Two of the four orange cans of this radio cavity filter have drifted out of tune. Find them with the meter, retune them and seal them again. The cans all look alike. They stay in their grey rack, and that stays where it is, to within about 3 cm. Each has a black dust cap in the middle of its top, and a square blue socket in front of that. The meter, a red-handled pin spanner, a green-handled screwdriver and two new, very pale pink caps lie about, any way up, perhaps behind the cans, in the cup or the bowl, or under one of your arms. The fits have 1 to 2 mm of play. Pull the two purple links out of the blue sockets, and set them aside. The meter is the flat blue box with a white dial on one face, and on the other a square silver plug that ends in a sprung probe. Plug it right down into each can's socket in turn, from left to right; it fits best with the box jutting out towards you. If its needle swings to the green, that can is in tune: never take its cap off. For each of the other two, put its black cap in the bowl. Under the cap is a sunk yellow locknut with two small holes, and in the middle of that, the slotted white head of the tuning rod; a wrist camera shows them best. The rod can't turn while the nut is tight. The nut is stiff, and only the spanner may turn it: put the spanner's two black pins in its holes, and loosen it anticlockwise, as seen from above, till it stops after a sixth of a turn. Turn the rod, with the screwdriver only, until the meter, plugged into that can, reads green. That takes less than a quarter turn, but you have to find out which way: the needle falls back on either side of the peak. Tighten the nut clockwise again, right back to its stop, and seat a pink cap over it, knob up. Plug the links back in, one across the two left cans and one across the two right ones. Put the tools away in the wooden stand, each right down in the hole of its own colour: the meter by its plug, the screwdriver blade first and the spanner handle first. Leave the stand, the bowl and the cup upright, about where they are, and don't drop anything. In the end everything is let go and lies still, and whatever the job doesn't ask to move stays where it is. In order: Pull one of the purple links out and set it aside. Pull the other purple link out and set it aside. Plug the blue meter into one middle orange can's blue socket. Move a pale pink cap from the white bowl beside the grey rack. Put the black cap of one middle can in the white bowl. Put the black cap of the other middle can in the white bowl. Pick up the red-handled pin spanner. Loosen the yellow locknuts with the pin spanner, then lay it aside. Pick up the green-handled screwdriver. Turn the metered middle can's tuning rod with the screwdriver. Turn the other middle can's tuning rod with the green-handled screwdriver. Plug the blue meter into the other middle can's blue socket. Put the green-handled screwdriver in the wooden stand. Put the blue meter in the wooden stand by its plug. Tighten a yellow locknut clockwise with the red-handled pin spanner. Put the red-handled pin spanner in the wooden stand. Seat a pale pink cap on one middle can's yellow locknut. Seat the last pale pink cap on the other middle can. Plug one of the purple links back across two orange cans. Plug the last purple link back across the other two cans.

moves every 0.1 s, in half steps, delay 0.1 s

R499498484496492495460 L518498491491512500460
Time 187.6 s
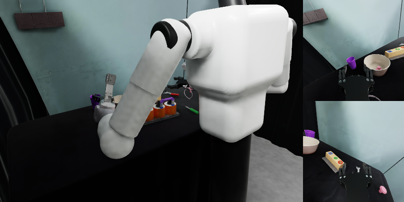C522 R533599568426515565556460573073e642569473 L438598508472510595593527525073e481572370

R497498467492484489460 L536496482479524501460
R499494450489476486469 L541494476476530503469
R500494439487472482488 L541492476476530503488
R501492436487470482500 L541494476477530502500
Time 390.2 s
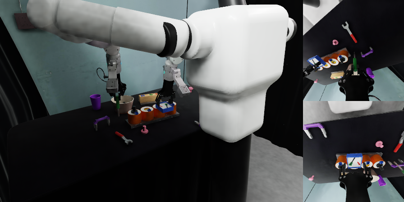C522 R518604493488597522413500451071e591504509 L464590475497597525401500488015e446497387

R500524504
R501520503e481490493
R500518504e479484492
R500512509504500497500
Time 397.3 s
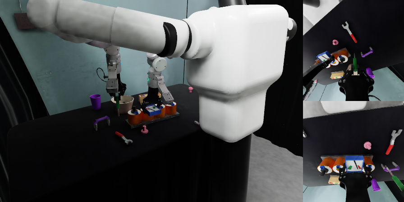C522 R501611486490597521413502451071e571504499 L464590475497597525401500488015e447497387

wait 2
R503484499 L514478507498514499490
R504466497 L528456516497528501490
R506448501 L534442531499536502490
R511440505501498503500 L538444531499538502490
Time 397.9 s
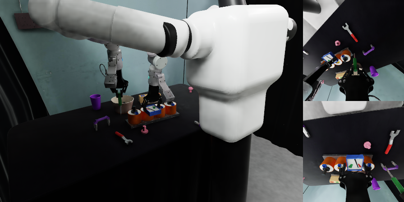C522 R502607486491597520413502451071e573502500 L467585476500597523400500502015e447495389

R528456525498498508500 L533456528500532500490e513466531
R544474542496496512500 L528468523500528500490e514464530
R553484554497498510500 L521474520499526502490
R554484552497498510500 L525480517499526502490
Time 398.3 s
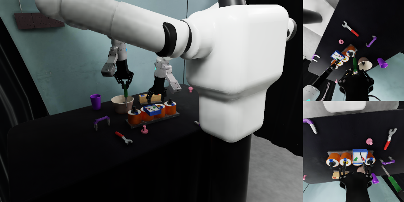C522 R510599493484597518414495448071e587496505 L474576481506597522404500528015e449489395

R552484551496498512500 L528482521500526500490
R554486552496498512500 L529486517498526499490e522460531
R554486552497498510500 L528490519500524500490e528450534
R555484550495498509500 L520490519501526503490
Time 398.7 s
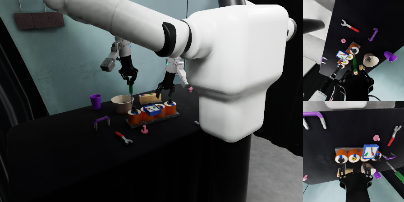C522 R519597502476596516416488446071e602494509 L480574484511597520410501543015e452486400

R552484551495498511500e597506502 L522494518500526500490
R552484553496498512500e598512498 L526496520500526500490
R553486550496498512500 L527500518502526501490e522476531
R553486550496498512500 L527500518502526501490e521480529
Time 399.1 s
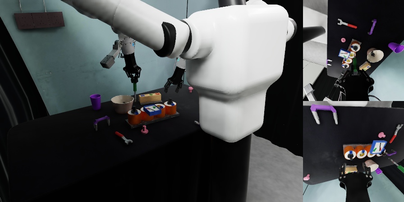C522 R531594513468594511420479444071e623495509 L486573488515597518421501561015e456481406

R552484551496500512500 L522504518500526500490
R552484551496500512500 L526508520501526498490
R552484553496498512500 L528512516501526498490
R544486547495500509500 L533522519501532498490
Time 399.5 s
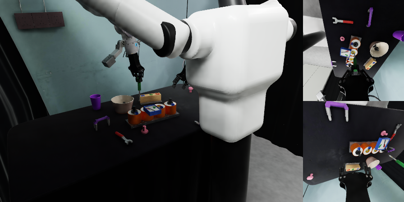C522 R540592521461592508423472442071e637497506 L490573492518597516433500574015e459479411

R533490537496502507500e544520484 L536530523503534499490
R518492522e527518491 L525524513501522498490e501524525
R506498510 L517526506501512498490e495528515
L514528507501510498490
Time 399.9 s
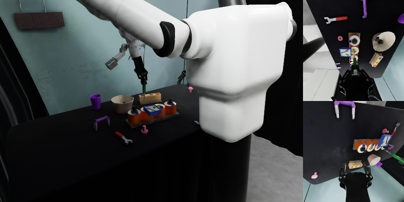C522 R546590527457590506424468443071e645500503 L495578495521597513448500585015e461482417

L512526506501510498490
L511522505501508498490
L507520504500506500490
L506512501
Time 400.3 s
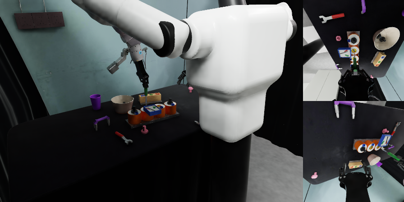C522 R546590528457590506424468443071e645500503 L497583496523596513453499588015e460485420

L504510502
L504514502e494518504
L502518501e492522503
L504516500
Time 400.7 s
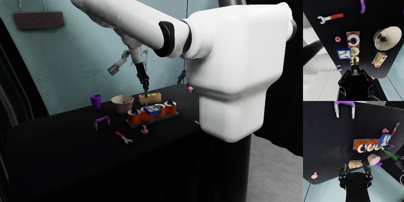C522 R546590528457590506424468443071e645500503 L497586496523597512454499589015e460487421

L502508501
hold
hold
hold
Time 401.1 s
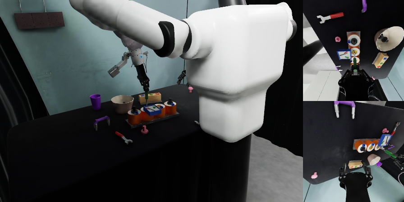C522 R546590528457590506424468443071e645500503 L497587496523597513454499589015e460488421

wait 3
L502502501
L502506501497502501490
L500508500
L501510498
L502514496
L503516499
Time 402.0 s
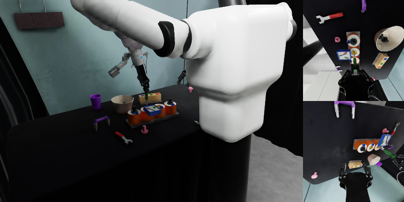C522 R546590528457590506424468443071e645500503 L497588497523597512454500589015e460489422

L501512498
L501508498
L501506498
L501504498
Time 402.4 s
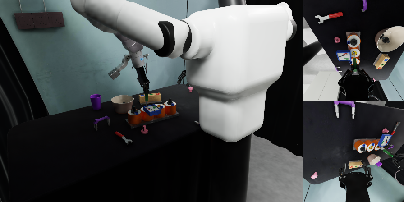C522 R546590528457590506424468443071e645500503 L498590497523597512454500589015e460490422

hold
hold
L500502500500490500490
L500502500500478500490
L501500498500468500490
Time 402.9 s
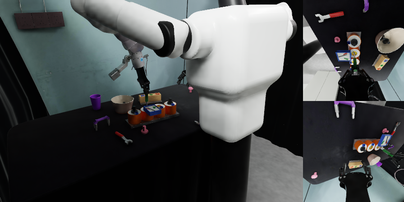C522 R546590528457590506424468443071e645500503 L497591497522597513447500585015e459491422

L501498498500464500490
L501498498500472500490
L502498501500482500490
L502498501500492500490
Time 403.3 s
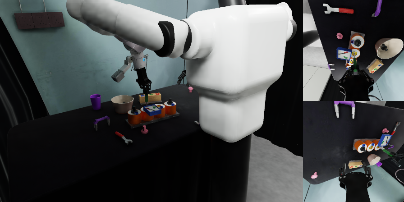C522 R546590528457590506424468443071e645500503 L497590497518597517432500573015e457493420

hold
hold
hold
L500500500500510500490
L500500500500520500490
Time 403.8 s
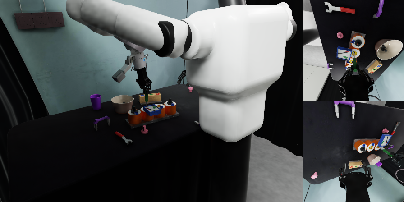C522 R546590528457590506424468443071e645500503 L498590497519597517432500574015e457493420

L498500499500528500490
L498500499500534500490
L498500499499536502490
L498500499499536502490
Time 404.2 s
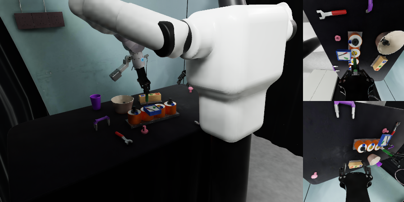C522 R546590528457590506424468443071e645500503 L498590497522597513452500588015e459491422

L498500499500536500490
L498500499498536499490
L497500501497538501490
L497500501499538502490
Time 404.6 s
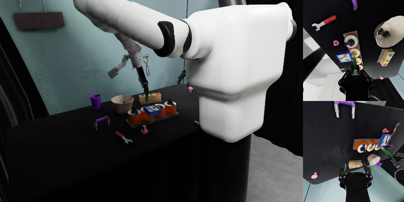C522 R546590528457590506424468443071e645500503 L498590496525597507475500597015e462490425

L498500499500536500490
L497502501500536500490
L497502501499536502490
L497502501499536502490
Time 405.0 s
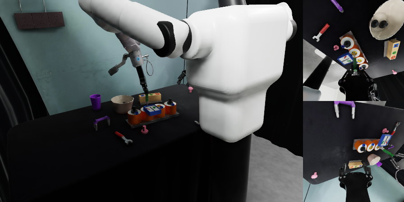C522 R546590528457590506424468443071e645500503 L498590496526597499506500600015e465490428

L497502501500536500490
L497502501500536500490e527490523
L497502501499536502490e530486524
L495500502500538504490
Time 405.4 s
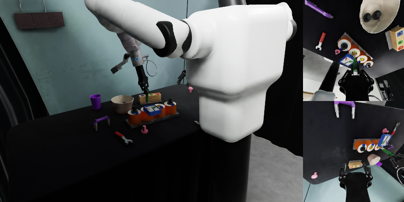C522 R546590528457590506424468443071e645500503 L498590496525596493530499596015e468490432

L496500503501538503490
L496500503500536500490
L496500503500526500490
L496500503499516502490e520490513
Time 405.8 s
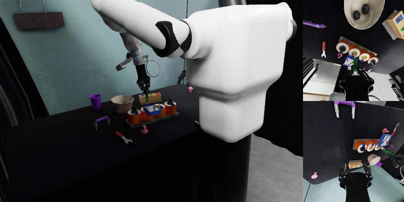C522 R546590528457590506424468443071e645500503 L498590496522597486555499583015e472490436

L496500503499508502490e518486509
L496498503
L496498503
L496498503
